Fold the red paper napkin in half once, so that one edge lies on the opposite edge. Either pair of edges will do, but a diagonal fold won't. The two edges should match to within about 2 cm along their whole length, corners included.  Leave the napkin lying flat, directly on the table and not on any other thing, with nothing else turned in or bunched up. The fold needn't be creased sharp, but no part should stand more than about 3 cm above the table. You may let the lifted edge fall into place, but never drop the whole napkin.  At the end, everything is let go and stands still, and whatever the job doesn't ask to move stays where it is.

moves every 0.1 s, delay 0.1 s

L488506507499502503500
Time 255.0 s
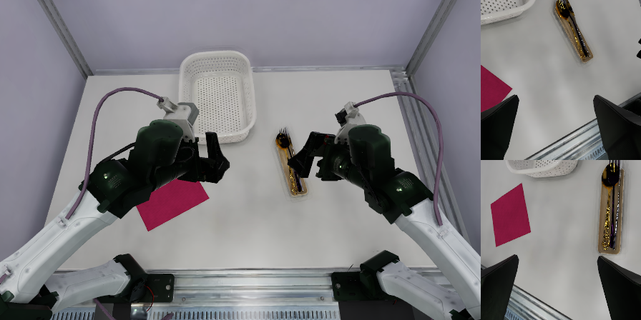C560 R533679354451551571584549523088 L479669349548555568587464467088

L476511515499504506500
L478511514499505506500
L476515513499508508492
L478517512499512509492
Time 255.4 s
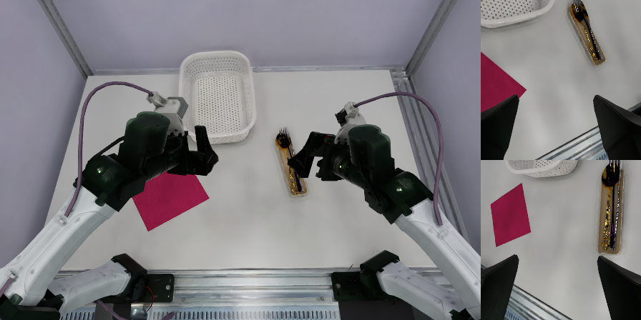C560 R533679354451551571584549523088 L472671354545557569589467469087

L475519514498513509494
L470521517498513510494
L473522515498515511495
L472522515499517511500
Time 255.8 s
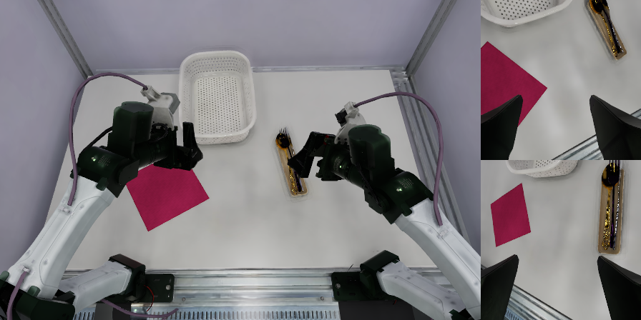C560 R533679354451551571584549523088 L462677360544563564590473465078

L481515510500515508500
L481514511500515509494
L480513513500516509494
L475516517500516511495
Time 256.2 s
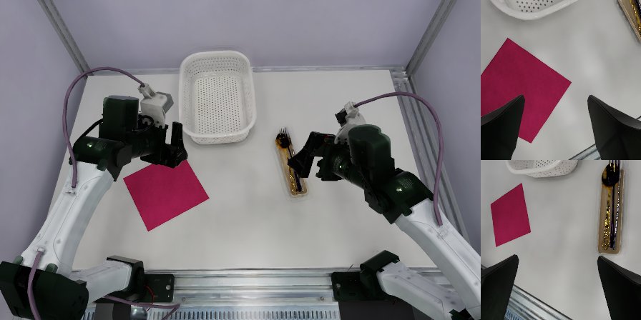C560 R533679354451551571584549523088 L453684364543570558589481458073

L479509516501513508500
L480508516502514509493
L480508517503516510494
L475512521502516511495
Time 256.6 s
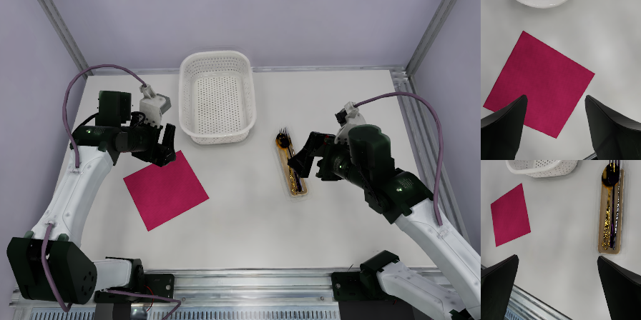C560 R533679354451551571584549523088 L445692369540576551586488450067

L472519521501517513493
L473522519500517514493
L477518517501517513495
L478520517501517514493
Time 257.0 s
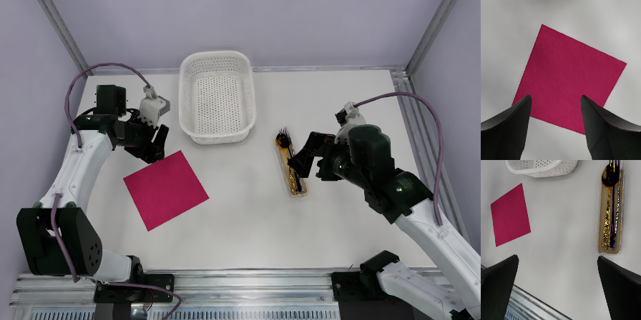C560 R533679354451551571584549523088 L437700374537582543580496440059

L476523518501517517494
L479518515502515515495
L481520515502514515493
L483517515503513515493
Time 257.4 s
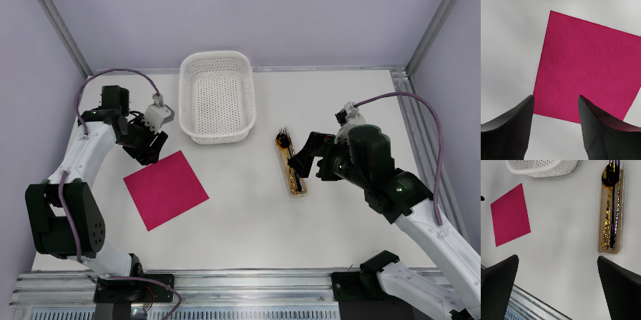C560 R533679354451551571584549523088 L431710377532588535570503429051

L485518515503512514495
L488514512502510511500
L490514508501508510494
L493513505500508509494
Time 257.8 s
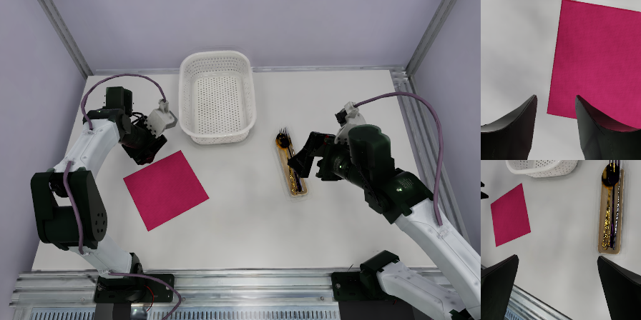C560 R533679354451551571584549523088 L427715380525591534562512422045

L495514504500507508495
L498515502499507507500
L500514501499506507500
L500512501499506506500
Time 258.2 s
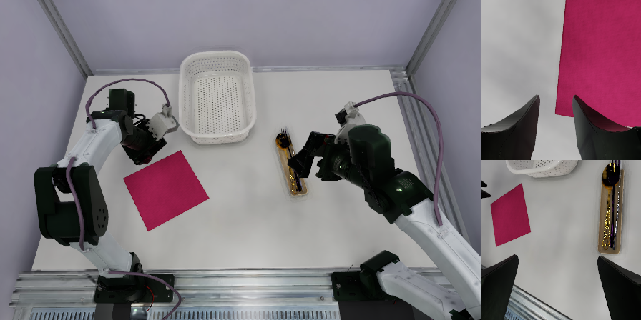C560 R533679354451551571584549523088 L425718381520592532557516419040

L500512502499506506500
L500512501499506506500
L500510501499504504500
L501507500500503503500
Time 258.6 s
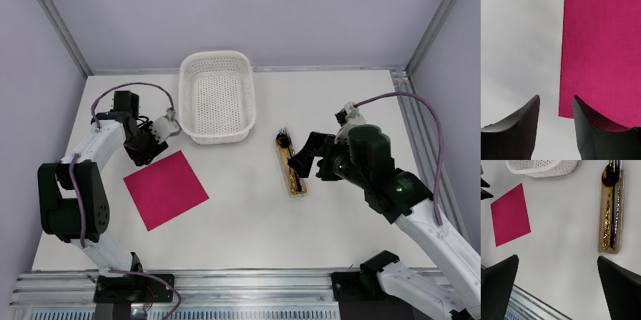C560 R533679354451551571584549523088 L424721382517594531553518417040

L501504500500502502500
L502503500
L502502500
L503501500
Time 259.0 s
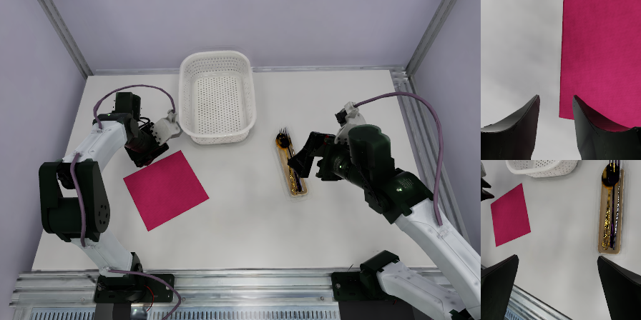C560 R533679354451551571584549523088 L424722382516594531552519417040

L503501500
L503502500
L503501500
L502502500
L503502500
L503502500
L503502500
L503516501
L503531503
L503534502
L502529503
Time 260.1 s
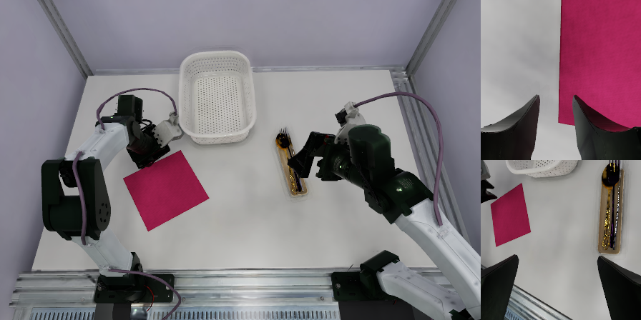C560 R533679354451551571584549523088 L424727382516594530552518416040

L501515506
L501507508503502500500
L501506506503502500500
L502507504
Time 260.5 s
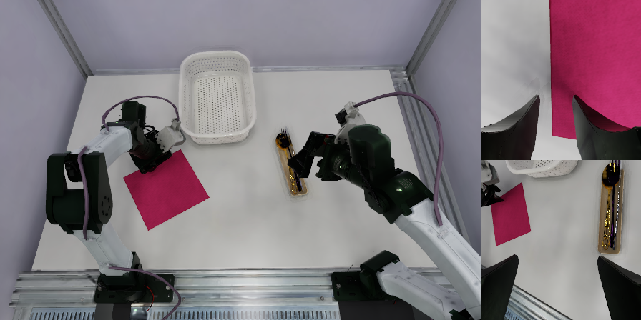C560 R533679354451551571584549523088 L424732382516594530552518416040

L502507502501501500460
L502507502501501500460
L501507502501501500475
L501505501500501500492
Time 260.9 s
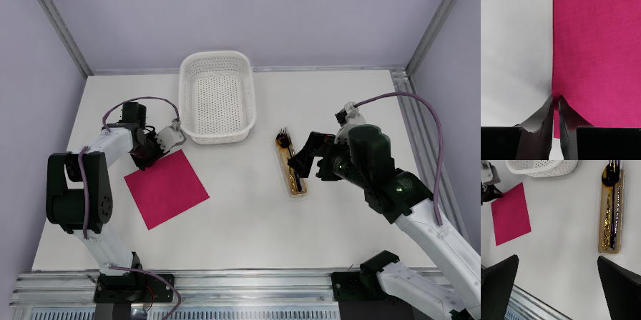C560 R533679354451551571584549523088 L425732382516594531551519416008

L501505500500501500492
L501505500500501500492
L502496500
L502486499
L503473497
L505460494
L506453495
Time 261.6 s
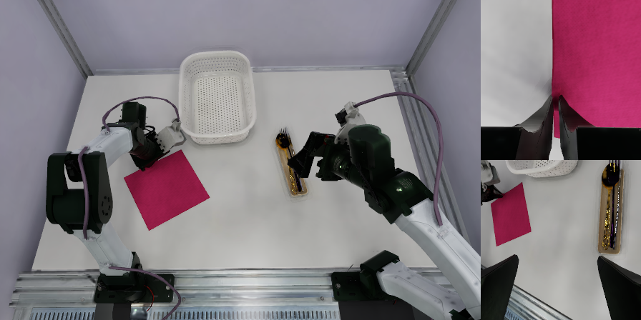C560 R533679354451551571584549523088 L425732382516594529551518416008

L506450497
L504466497
L502484495
L501496495
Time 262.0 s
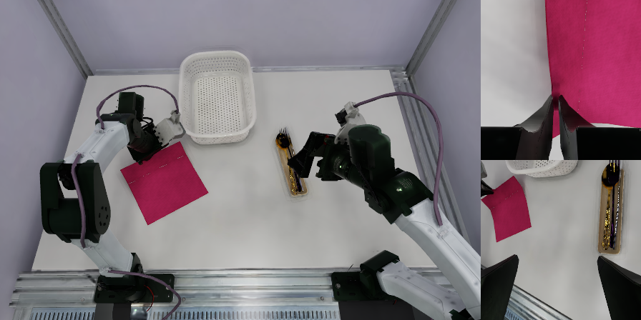C560 R533679354451551571584549523088 L426721382516594531550519416008

L501498497
L501497497
L501497497
L501497497
L501497497
L501497497
L501498497
L501498497
L501498497
L501497497
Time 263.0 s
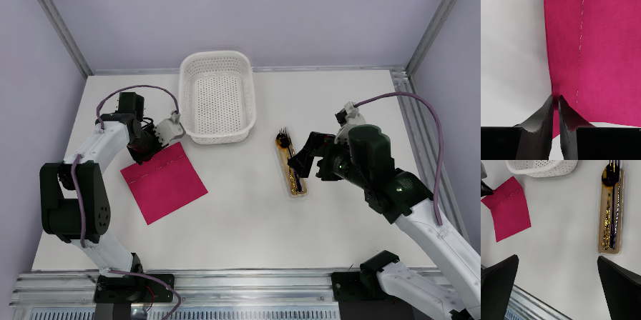C560 R533679354451551571584549523088 L426721381516594531550519416008

L501497498
L501497498
L500497498
L500497498
L500497498
L503486493
L507475487
L513466478
L517460473
L519466468502499501492
